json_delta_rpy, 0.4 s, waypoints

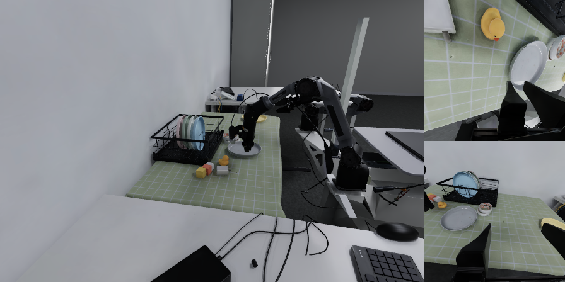R 173 -319 196, 93 -7 -37, -4 -99 10, 100. L 354 20 84, 1 -44 -90, 5 -89 44, 28. Camera 404 1121 576, 10 -92 -39, -99 -11 0

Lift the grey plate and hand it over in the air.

{"left": {"position": {"x": 1.5, "y": -38.1, "z": -65.3}, "rotation": {"roll": -0.6, "pitch": -1.0, "yaw": -0.1}}}
